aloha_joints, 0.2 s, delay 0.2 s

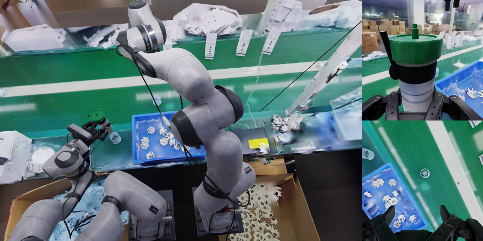R joints 27 16 -4 -85 -1 103 -39, 603 79 385, 3 -2 -100, 88 -48 4, 89. L joints -37 -69 103 -152 -14 153 114, 424 370 204, 79 -56 -26, -58 -82 0, 53. Camera -140 -3 1189, 48 -3 -88, -10 -100 -2
[-0.651, -1.205, 1.795, -2.657, -0.243, 2.663, 1.988, 0.60, 0.476, 0.280, -0.074, -1.492, -0.018, 1.789, -0.681, 0.99]

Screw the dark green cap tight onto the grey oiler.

[-0.640, -1.197, 1.800, -2.667, -0.217, 2.649, 1.978, 0.16, 0.476, 0.280, -0.074, -1.492, -0.018, 1.789, -0.681, 1.00]
